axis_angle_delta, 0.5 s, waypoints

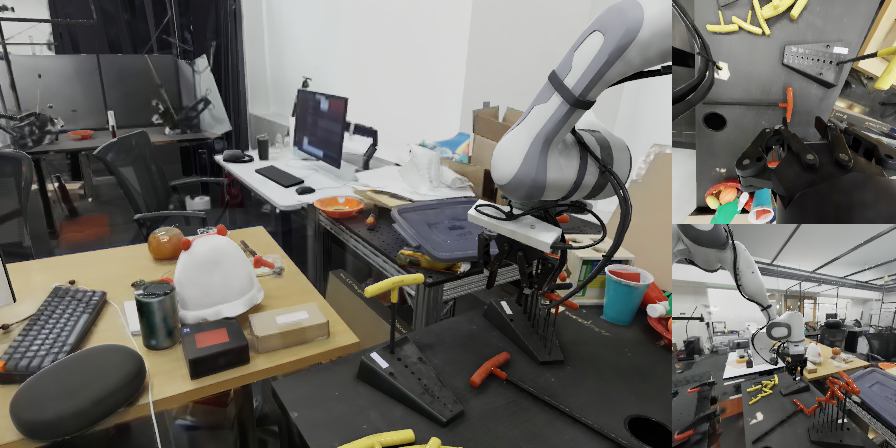R 593 -94 203, 11 1 -99, 99 8 11, 53. Camera 246 601 610, 71 -60 -36, -64 -77 0

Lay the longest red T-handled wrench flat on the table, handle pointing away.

position: -0.2 0.2 0.3; rotation: 0.15 0.75 -0.64 0.6; gripper: 5.4
